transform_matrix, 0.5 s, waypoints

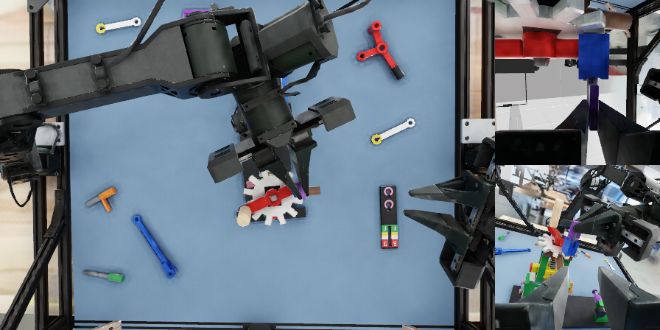R -56 -203 286, 15 98 -12, 94 -10 34, 23. L -38 -54 279, -88 -41 -25, 42 -91 0, 6. Camera 4 2 697, -2 3 -100, 0 -100 -3
right matrix: -0.319 0.935 0.153 -0.056 0.168 -0.103 0.980 -0.203 0.933 0.338 -0.124 0.286; gripper: 0.023
left matrix: 0.230 0.419 -0.879 -0.038 0.103 -0.908 -0.406 -0.054 -0.968 0.003 -0.252 0.279; gripper: 0.006

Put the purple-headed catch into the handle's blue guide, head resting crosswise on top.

right matrix: -0.321 0.935 0.152 -0.056 0.169 -0.102 0.980 -0.203 0.932 0.340 -0.125 0.286; gripper: 0.024
left matrix: 0.230 0.418 -0.879 -0.038 0.102 -0.909 -0.405 -0.054 -0.968 0.003 -0.251 0.273; gripper: 0.000
